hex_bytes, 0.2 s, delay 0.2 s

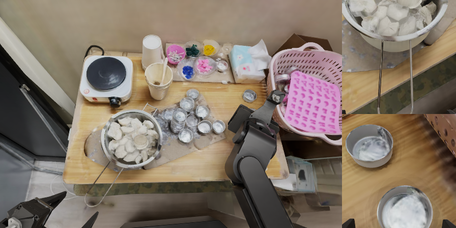R 265 481 204, 39 67 64, 86 -1 -51, 57. L -134 366 -23, 33 71 63, 88 1 -47, 65. Camera 511, 7 92 39, 100 -7 0

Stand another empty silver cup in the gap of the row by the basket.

71568B661A1C7855E16B3800800800800800800591
